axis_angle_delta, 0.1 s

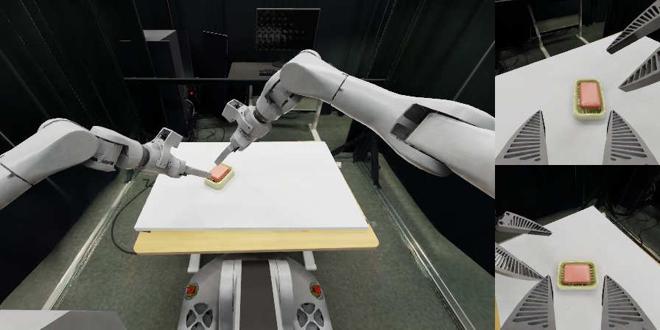R 466 103 147, 30 49 -82, 85 -53 0, 91. L 436 217 102, 59 -35 -73, -52 -85 -1, 116. Base. Camera -112 26 604, 75 0 -66, 0 -100 0

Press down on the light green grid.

done
